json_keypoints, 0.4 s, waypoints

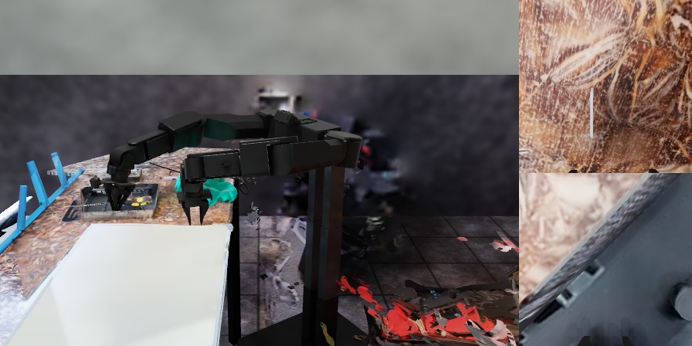R 812 -128 30, 25 9 -97, 30 -95 -1, 14. L 647 139 44, 0 -1 -100, -95 30 -1, 31. Base. Camera 1238 1412 709, -51 -79 -34, -84 55 0
{"right": {"points": [782.2, -138.3, 146.3, 806.8, -111.9, 30.6, 817.0, -144.2, 30.3]}, "left": {"points": [646.4, 139.9, 164.3, 622.5, 147.0, 44.2, 671.5, 131.5, 44.5]}, "base": [0.0, 0.0, 0.000]}

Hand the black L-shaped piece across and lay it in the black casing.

{"right": {"points": [781.8, -133.7, 144.5, 802.2, -98.7, 28.7, 818.6, -147.6, 28.2]}, "left": {"points": [646.3, 140.1, 164.3, 622.3, 147.1, 44.1, 671.7, 131.4, 44.5]}, "base": [0.0, 0.0, -0.001]}
